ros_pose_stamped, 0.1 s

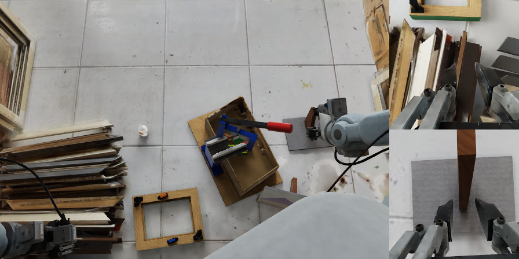R 304 -521 37, 33 -15 -93, -39 -92 1, 30. L 343 227 120, -17 -47 -86, -94 33 0, 23. Camera 105 27 1190, 32 -18 -93, -50 -87 0
right_pose: {position: {x: 0.3044, y: -0.5210, z: 0.0369}, orientation: {x: 0.964, y: -0.196, z: 0.178, w: 0.040}}
right_gripper: {position: 0.0297}
left_pose: {position: {x: 0.3430, y: 0.2270, z: 0.1201}, orientation: {x: 0.559, y: -0.787, z: 0.150, w: 0.213}}
left_gripper: {position: 0.0233}

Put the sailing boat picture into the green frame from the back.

right_pose: {position: {x: 0.3154, y: -0.5257, z: 0.0493}, orientation: {x: 0.971, y: -0.202, z: 0.124, w: 0.026}}
right_gripper: {position: 0.0302}
left_pose: {position: {x: 0.3429, y: 0.2270, z: 0.1201}, orientation: {x: 0.559, y: -0.788, z: 0.150, w: 0.213}}
left_gripper: {position: 0.0221}
